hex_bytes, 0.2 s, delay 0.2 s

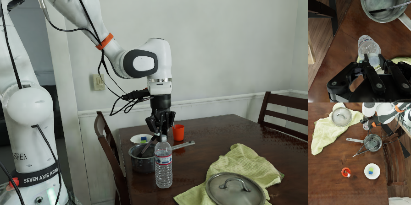R 15 276 651, -1 100 -3, 70 3 71, 29. Camera 478, -1 21 98, 100 5 0

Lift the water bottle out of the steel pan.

8078098047F480D802FF0
